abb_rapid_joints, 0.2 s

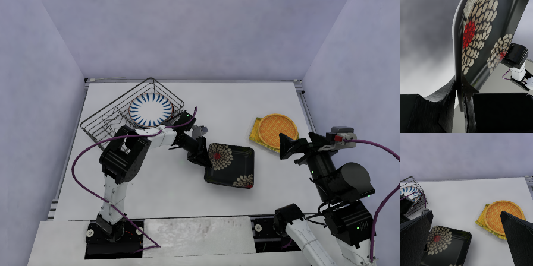R joints 17 21 56 -33 10 8, 186 -278 387, 99 12 3, 12 -98 -16, 92. L joints -36 119 73 -21 51 -39, 243 -45 68, -24 -78 -58, -1 -60 80, 7. Camera -154 27 963, 52 -4 -85, -3 -100 2
T_ROB_R: MoveAbsJ [16.9,20.6,55.6,-32.6,10.3,8.2], vmax, fine, tool0;
T_ROB_R: g_MoveTo 92.0;
T_ROB_L: MoveAbsJ [-36.4,118.7,73.2,-20.7,51.1,-39.1], vmax, fine, tool0;
T_ROB_L: g_MoveTo 7.1;

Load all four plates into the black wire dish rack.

T_ROB_L: MoveAbsJ [-29.7,107.3,78.7,-37.5,45.1,-37.0], vmax, fine, tool0;
T_ROB_L: g_MoveTo 0.0;
